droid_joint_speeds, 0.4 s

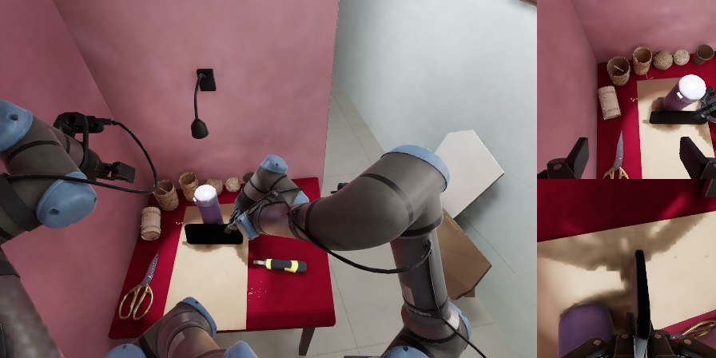R joints -48 -121 -106 -31 126 141, 457 138 74, -27 54 -80, -95 -1 31, 10. L joints -45 -53 -110 -85 72 41, 372 363 434, 49 2 -87, 1 -100 -2, 88. Camera -88 -32 937, 67 3 -74, 1 -100 -3

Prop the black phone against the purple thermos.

[0.00, -0.02, 0.00, 0.01, 0.00, 0.00, 1.00, 0.00, 0.00, 0.00, 0.00, 0.00, 0.00, 0.00]
